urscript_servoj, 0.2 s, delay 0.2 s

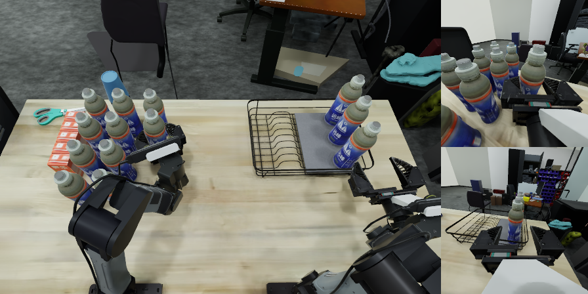R joints -59 94 28 69 -65 -3, 324 -458 200, 99 10 3, 10 -99 10, 92. L joints -25 112 41 71 -51 2, 467 192 158, 90 44 0, 44 -90 -4, 64. Camera -2 -5 848, 50 -2 -86, -1 -100 1
servoj([-1.0383, 1.6427, 0.4935, 1.2115, -1.1377, -0.0445]) # right
rq_move(4) # right
servoj([-0.4343, 1.9485, 0.7101, 1.2323, -0.8870, 0.0387]) # left
rq_move(79) # left

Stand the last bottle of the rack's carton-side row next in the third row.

servoj([-1.0140, 1.7189, 0.4985, 1.2129, -1.1151, -0.0123]) # right
servoj([-0.4162, 1.9612, 0.6938, 1.3028, -0.9212, 0.0179]) # left
rq_move(189) # left
